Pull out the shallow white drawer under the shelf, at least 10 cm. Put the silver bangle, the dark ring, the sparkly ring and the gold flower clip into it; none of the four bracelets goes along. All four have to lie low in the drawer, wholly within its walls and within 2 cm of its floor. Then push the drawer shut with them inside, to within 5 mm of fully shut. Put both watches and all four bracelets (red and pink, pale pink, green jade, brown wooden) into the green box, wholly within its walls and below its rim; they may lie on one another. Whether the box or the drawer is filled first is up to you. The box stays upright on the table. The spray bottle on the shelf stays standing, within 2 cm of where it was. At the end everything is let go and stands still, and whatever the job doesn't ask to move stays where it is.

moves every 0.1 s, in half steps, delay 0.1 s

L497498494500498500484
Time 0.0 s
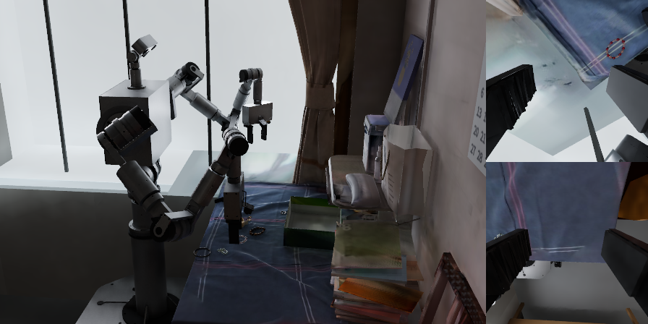C520 R493683585502600503490504401072e455665564 L516682806499600500423500436072e488665831

R496502504 L497496490500494502484
R498502504 L488516469502486504500e498498502
L480534450502478504500e490506501
L470552435504470504500
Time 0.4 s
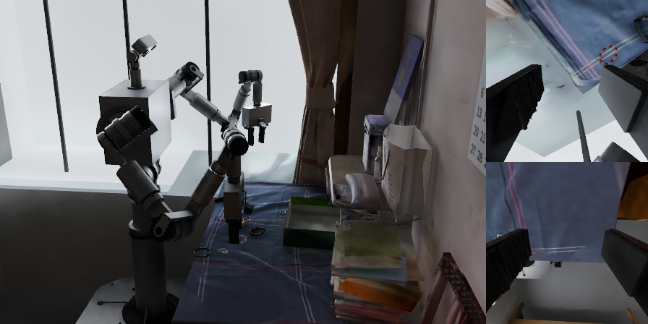C520 R493683585503600503491504401072e455665564 L514684800497600500428498431056e488666828

L465562420504464504500
L458566414502464504500
L458566412502462502500e465534458
L456564412502464500500e463532460
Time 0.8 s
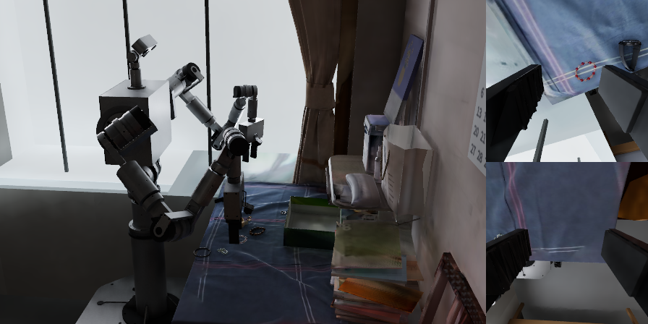C520 R493683585503600503491504401072e455665564 L506698782495600501450498414056e481674818

L454564413502464498500
L454564415502464496500
L452564417502464496500
L460558436500472496500
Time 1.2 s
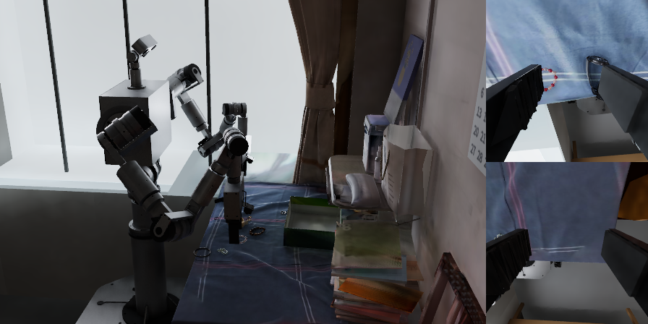C520 R493683585503600503491504401072e455665564 L496712762497600500477499403056e471681809

L471550455500482496500
L483538478502488496500
L493528495502494498500e498500518
L500514502e508496517
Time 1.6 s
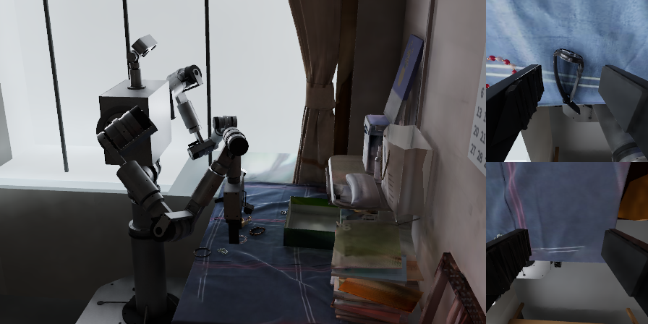C520 R493683585503600503491504401072e455665564 L490721752500600499489499401056e463685804

L505502506
L504500504
L505500506
L505500506
L505500506
L505500506
L503500506
L502500504
hold
L504500504
L504500504
L502500504
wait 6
L502504502
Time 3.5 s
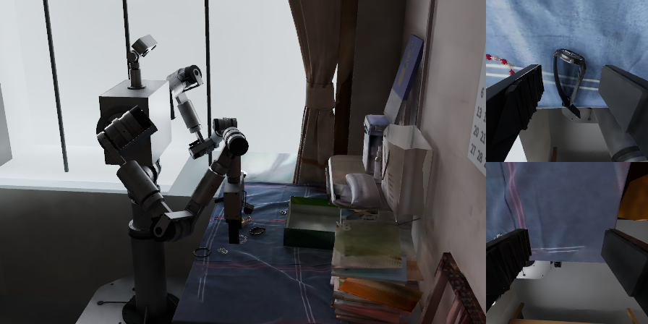C520 R493683585503600503491504401072e455665564 L490723752500600499490499401056e464684807

L504510504
L504524504
L502534504
L500532504e501498522
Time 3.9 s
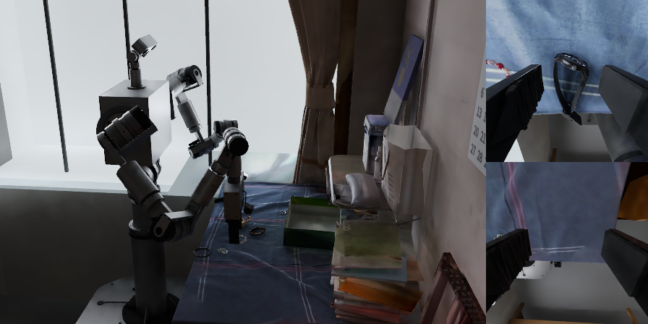C520 R493683585503600503491504401072e455665564 L491725752500600499490499400056e464684808

L500528502e504496520
L500518502
L498510502
L500504500500500500460
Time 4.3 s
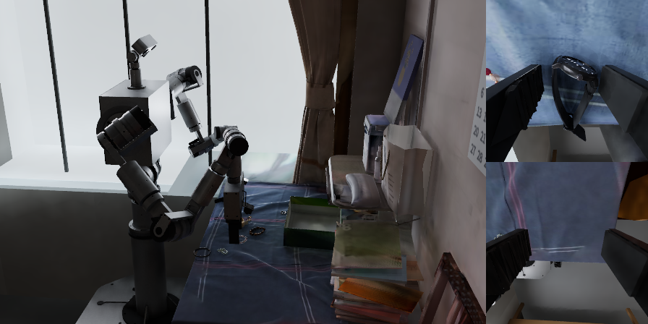C520 R493683585503600503491504401072e455665564 L491731753500600499490499400056e463684811

L500502500500500500460
L500502500500500500463
L500500500500500500463
L500500500500500500463
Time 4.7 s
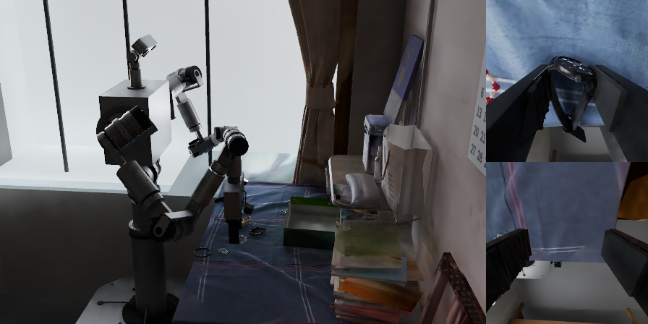C520 R493683585503600503491504401072e455665564 L491731753500600499490499400037e463684812

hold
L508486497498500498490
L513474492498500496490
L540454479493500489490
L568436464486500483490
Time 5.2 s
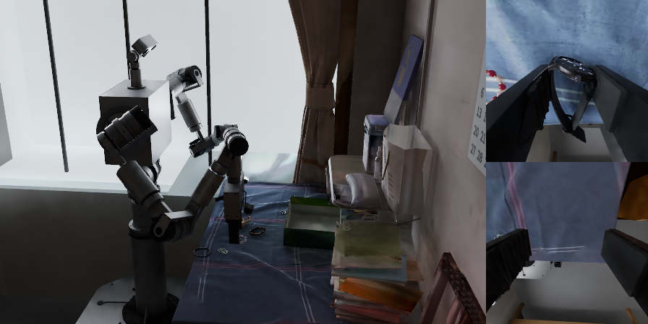C520 R493683585503600503491504401072e455665564 L493728752502600498490498401037e465683811

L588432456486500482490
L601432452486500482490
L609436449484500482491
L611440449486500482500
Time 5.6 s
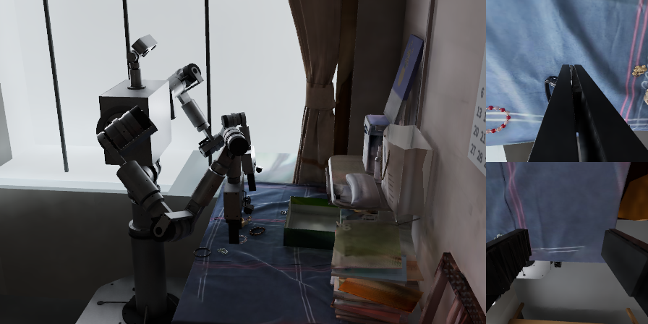C520 R493683585503600503491504401072e455665564 L513714742515598487489488401000e476679806

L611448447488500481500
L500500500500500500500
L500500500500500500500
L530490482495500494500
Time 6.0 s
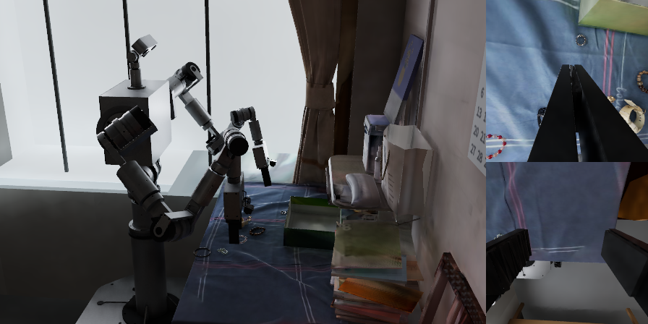C520 R493683585503600503491504401072e455665564 L525708736522596481488484402000e483675803

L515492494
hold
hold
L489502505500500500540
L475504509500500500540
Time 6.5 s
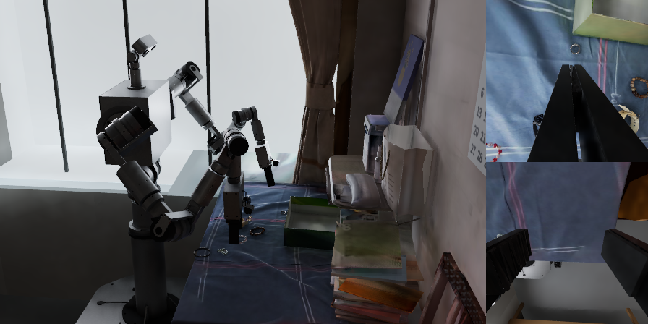C520 R493683585503600503491504401072e455665564 L528706735524595480488482402010e483674802

L450514520506496501536
L429524532510492501516
L416538540516492500500
L409548545520490502500
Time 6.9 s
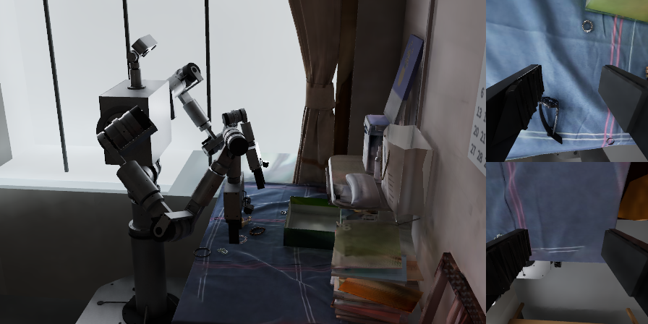C520 R493683585503600503491504401072e455665564 L516710740525596487492488401056e477678804

L424546537517492504500
L444542525510494503500
L469534514504496502500
L487526508
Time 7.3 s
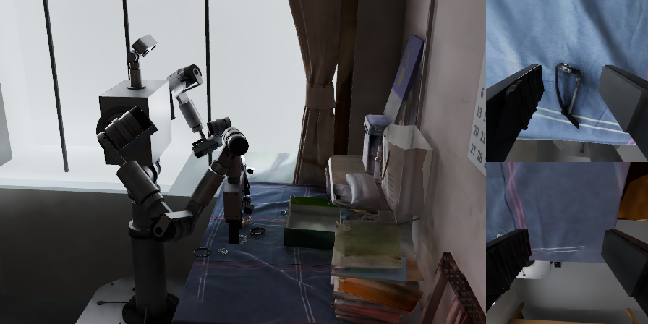C520 R493683585503600503491504401072e455665564 L502719747524597498498499400056e468683806

L496514504e503498510
Le508496503
hold
hold
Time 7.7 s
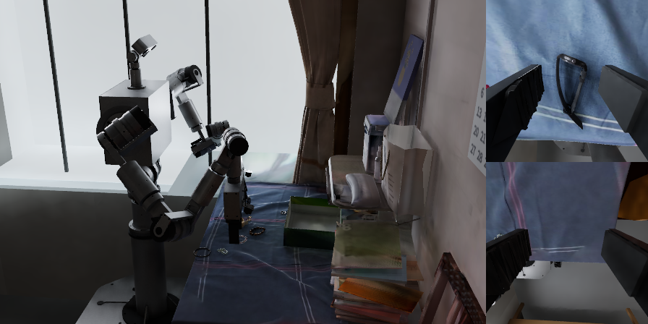C520 R493683585503600503491504401072e455665564 L501722748523597498498499400056e467683808

hold
L502506500502504500500
L506512499502506502500
L506524501
L504534502502502500500
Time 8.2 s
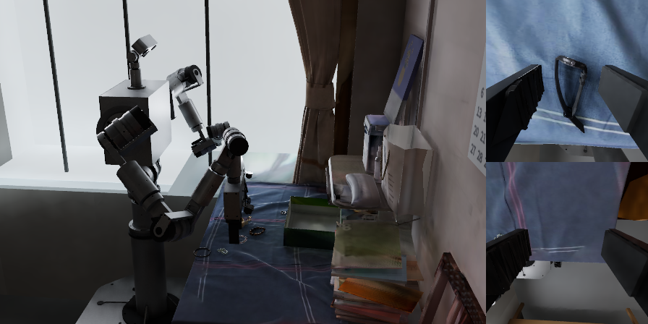C520 R493683585503600503491504401072e455665564 L502724747523597498496499400056e467683809

L500532502
L498528502
L498520502
L498512502
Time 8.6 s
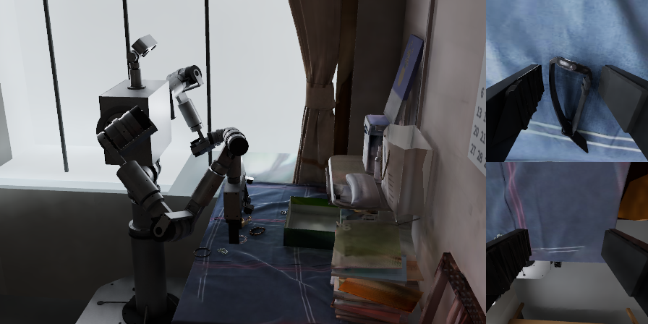C520 R493683585503600503491504401072e455665564 L502730747523597499495500400056e466683811

L500504500500500500460
L500502500500500500460
L500500500500500500463
L500500500500500500463
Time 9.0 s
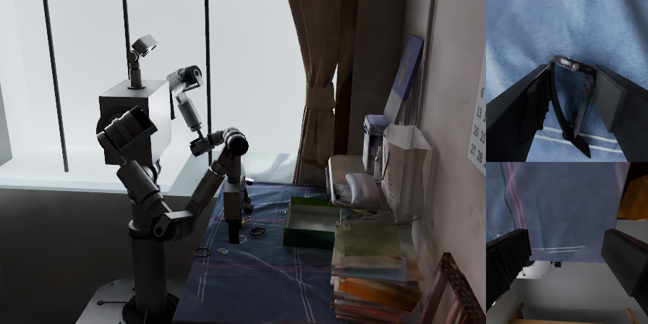C520 R493683585503600503491504401072e455665564 L502731747523597499495500400038e465683811

L500500500500500500463
hold
L504486498498500498490
L505472493495502494490
L527456473488508481490
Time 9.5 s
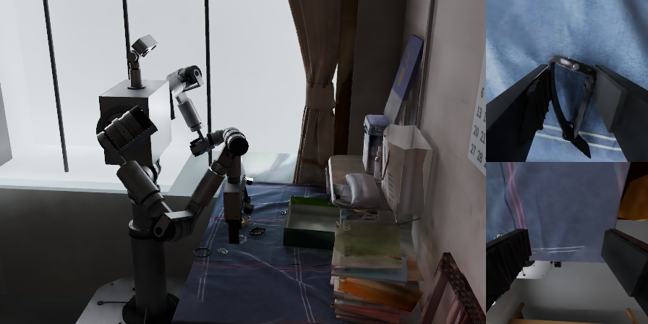C520 R493683585503600503491504401072e455665564 L502730747524597498495499400038e466683812

L547444454480512470490
L564440446480518466490
L580438442482522462490
L591438447486522463490
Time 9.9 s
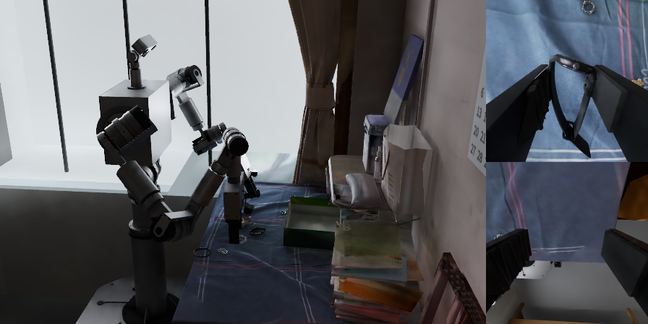C520 R493683585503600503491504401072e455665564 L514717737544588481482488402038e469681814

L595440447488524465490e527484509
L597442447492524467490e530482503
L599448450497522470490
L605452450499524474490
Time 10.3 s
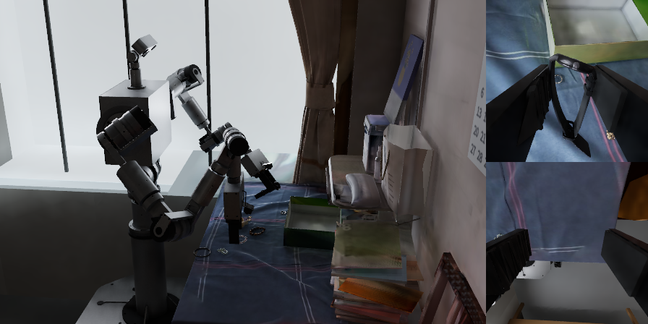C520 R493683585503600503491504401072e455665564 L534705724560572464460487409038e477677816

L605456452501524478490
L607470449507522487490
L608484445511522493490
L595508451514518502490
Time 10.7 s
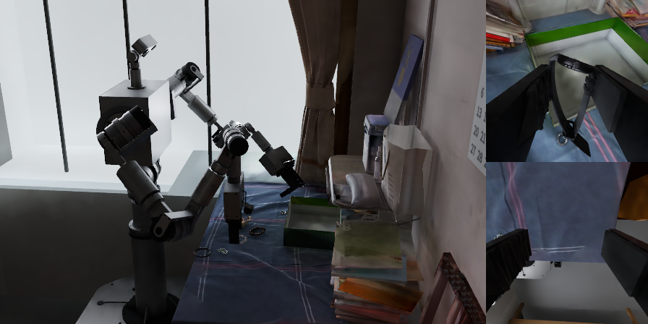C520 R493683585503600503491504401072e455665564 L557698713561565454443496418038e490667813

L576534457517512512490
L550566464521504522490e532462408
L528590467522498530490e515470390
L507588473517496526490
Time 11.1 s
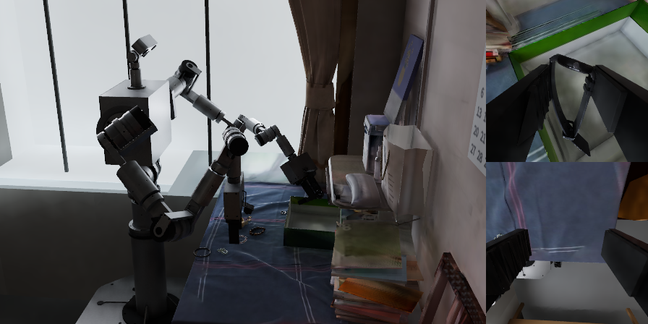C520 R493683585503600503491504401072e455665564 L572709705549578461437500422038e499657798

L496574484512494519490
L496546486507496511490
L497530492505498506490
L500514498
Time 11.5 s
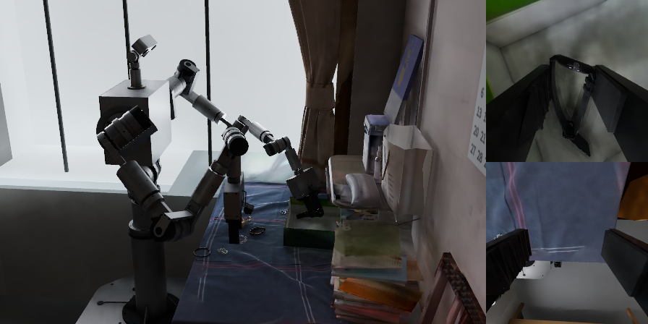C520 R493683585503600503491504401072e455665564 L572724702540586469440499420038e499654783

hold
hold
hold
L500500500500500500514
L500500500500500500513
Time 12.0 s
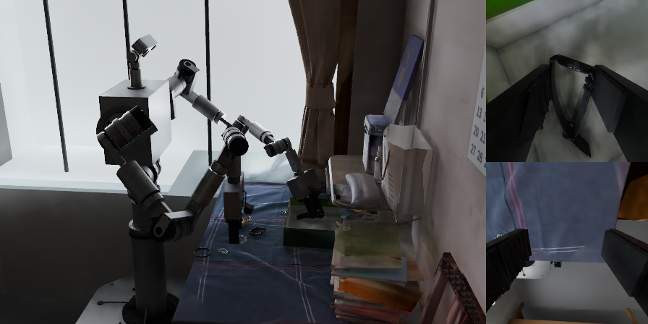C520 R493683585503600503491504401072e455665564 L572724701540587470440499420039e499653781

L494486503500500500509
L490470503
L467446514507506505518
L446426524515512508518
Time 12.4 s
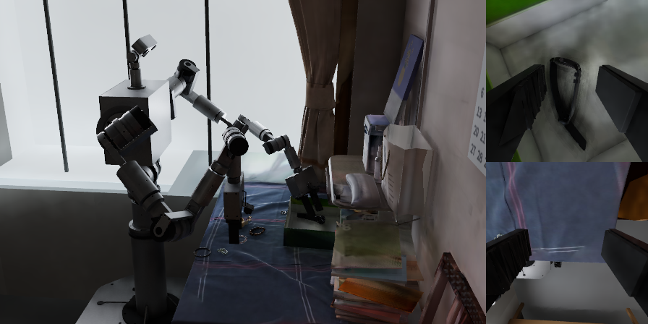C520 R493683585503600503491504401072e455665564 L569720702538588471439500421057e500653783

L424434543521518512500
L408446557526524517500
L403464569530526517500
L406478579530524517500
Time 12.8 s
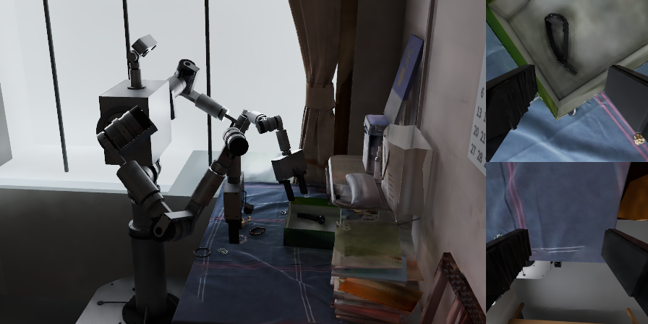C520 R493683585503600503491504401072e455665564 L551708714525596483427507431068e504649790

L407494587528522517500
L410502589526522515500
L414512592526520517500
L414518594526520517500
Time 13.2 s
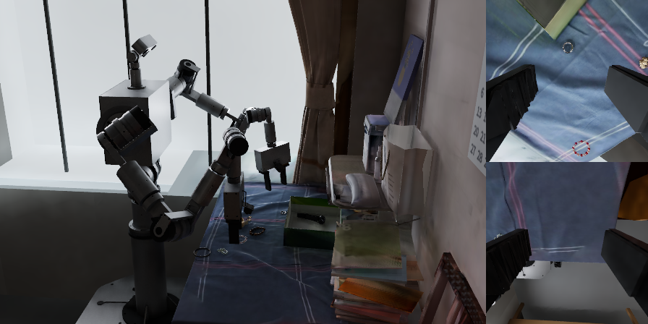C520 R493683585503600503491504401072e455665564 L531706733511599501416510447068e504650797

L414522596526522515500
L418528596526522515500
L419534598526520517500
L419538598526520517500e468540538
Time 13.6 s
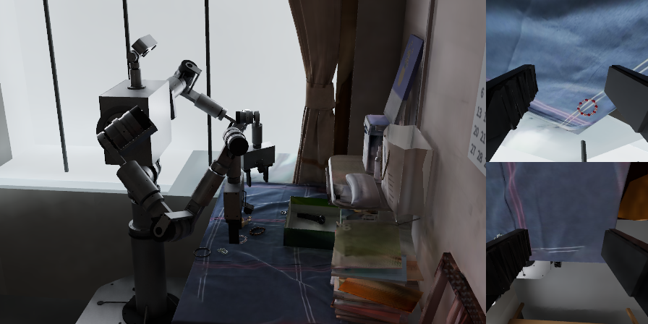C520 R493683585503600503491504401072e455665564 L512711754501598521407508464068e501655806

L420544596524520515500e462542539
L420548596524518515500
L434548578522516514500
L447548562517512512500
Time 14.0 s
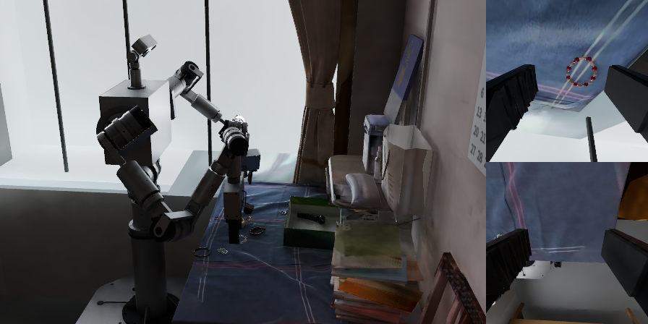C520 R493683585503600503491504401072e455665564 L497719772495593537403503477068e495662813

L468536538511508507500
L482526518506504503500
L493514507
L498504502
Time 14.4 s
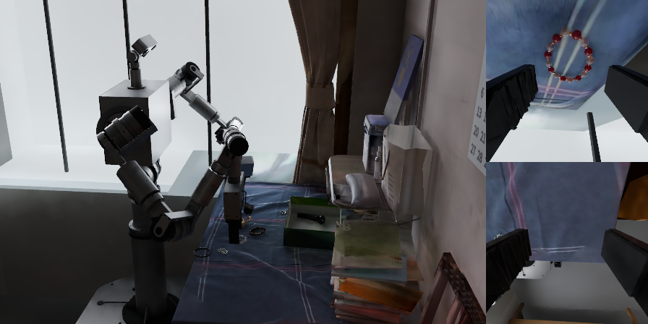C520 R493683585503600503491504401072e455665564 L490727781492589546401500484068e491665817

hold
hold
L504502502496494500500
L506506501494488501500
L504512502498492500500
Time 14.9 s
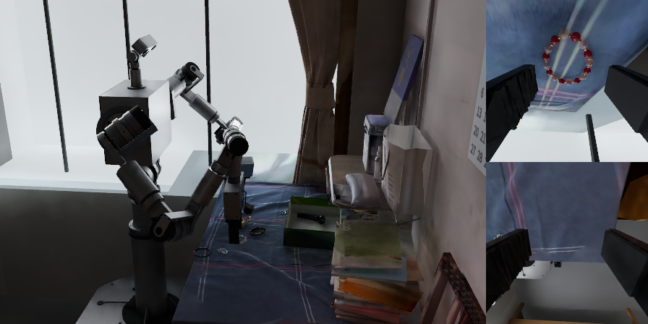C520 R493683585503600503491504401072e455665564 L490728781491589544402499482068e491665818

L502516502500496500500
L500512500
L500508500
L500506500
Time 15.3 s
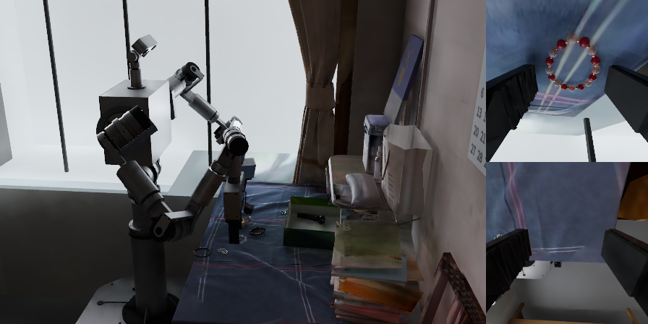C520 R493683585503600503491504401072e455665564 L490731782489590543402499478068e490665819

L500504500
L500504500
L500504500
L500504500
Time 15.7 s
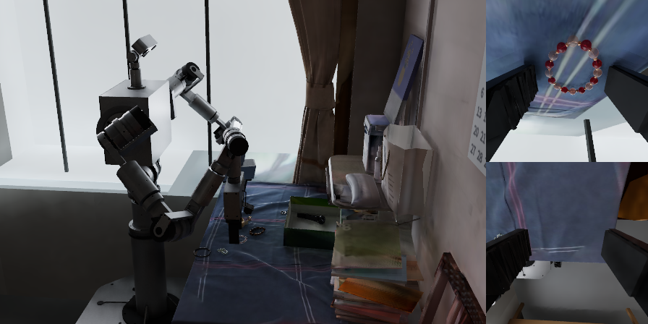C520 R493683585503600503491504401072e455665564 L491732782489590543403499478068e490665819

L500504500
L498504500
L500504500
L500500500
L500500500
L500500502
L498496500
L498496500
hold
L500500500500500500460
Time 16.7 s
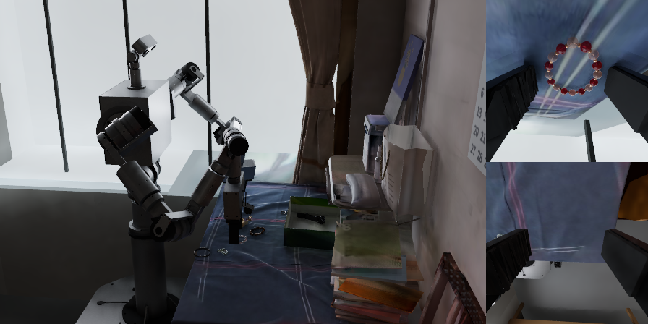C520 R493683585503600503491504401072e455665564 L490732781490590543403499478068e490666819

L500500500500500500460
L500500500500500500460
L500500500500500500460
L500500500500500500460
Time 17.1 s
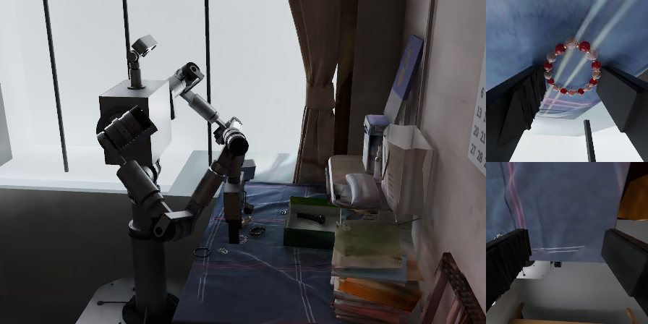C520 R493683585503600503491504401072e455665564 L490732781490590543403499478051e490665819

hold
L505486493498498498490
L511472489496498496490
L532452464487494493490
L552434444481490488490
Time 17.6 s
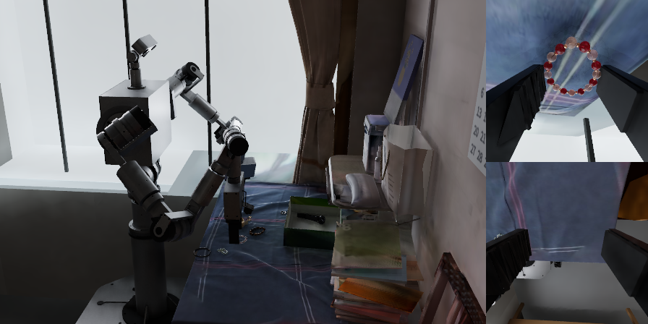C520 R493683585503600503491504401072e455665564 L492728779490591541403500476051e491664818

L568428426474488483490
L575432415472488481490
L580440410469486479490
L584446408467484480490
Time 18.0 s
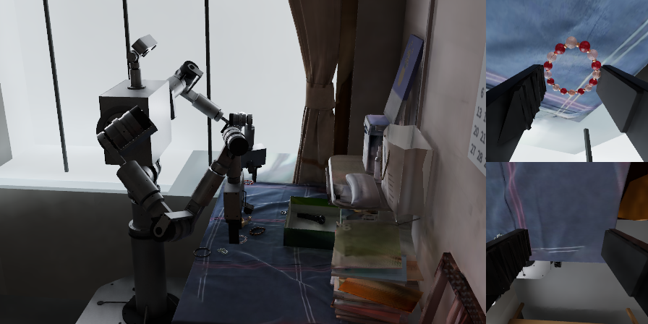C520 R493683585503600503491504401072e455665564 L506713763499598522406506467051e497659814

L586454408467484480490
L588460403465486478490e507496471
L586472406467486480490e503502470
L586480404468484482490
